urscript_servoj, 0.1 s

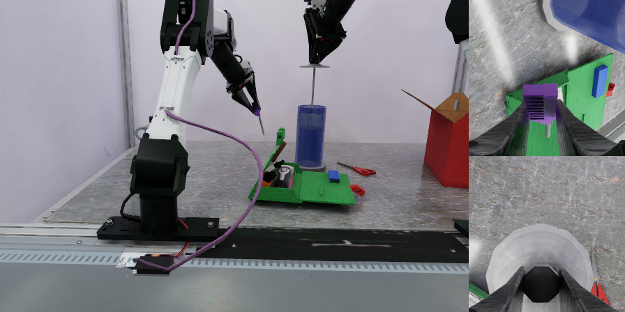R joints 38 115 129 -56 13 10, 420 -17 307, 71 29 -64, 37 -93 0, 22. L joints -9 127 125 -70 33 -8, 437 138 170, 16 -58 -80, -17 -81 56, 17. Camera -551 157 300, 96 4 -26, 4 -100 0
servoj([0.6553, 2.0008, 2.2582, -0.9754, 0.2191, 0.1796]) # right
rq_move(190) # right
servoj([-0.1577, 2.2158, 2.1795, -1.2191, 0.5828, -0.1341]) # left
rq_move(205) # left

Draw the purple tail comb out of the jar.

servoj([0.6556, 1.9915, 2.2498, -0.9498, 0.2290, 0.1749]) # right
rq_move(255) # right
servoj([-0.1569, 2.3310, 2.3434, -1.4784, 0.6182, -0.0324]) # left
rq_move(255) # left
